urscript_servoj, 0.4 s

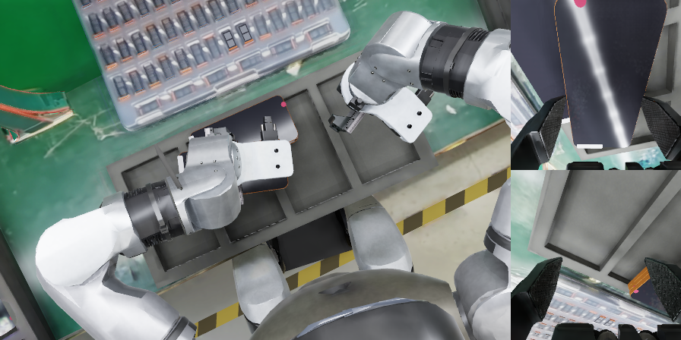R joints -119 -48 125 3 -43 -53 12, 260 -125 94, 1 -1 -100, -57 82 -1, 81. L joints -97 50 -89 -29 -42 71 -44, 222 77 88, -1 -1 -100, -98 20 1, 74. Camera 174 20 741, 6 4 -100, -32 -95 -6
servoj([-2.0748, -0.8336, 2.1822, 0.0544, -0.7549, -0.9220, 0.2129]) # right
rq_move(2) # right
servoj([-1.6969, 0.8643, -1.5449, -0.5058, -0.7399, 1.2410, -0.7753]) # left
rq_move(26) # left

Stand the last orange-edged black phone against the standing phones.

servoj([-2.0722, -0.8845, 2.2036, 0.0466, -0.7109, -0.9129, 0.2354]) # right
rq_move(0) # right
servoj([-1.6658, 0.7948, -1.4353, -0.4426, -0.8258, 1.3799, -0.7108]) # left
rq_move(154) # left
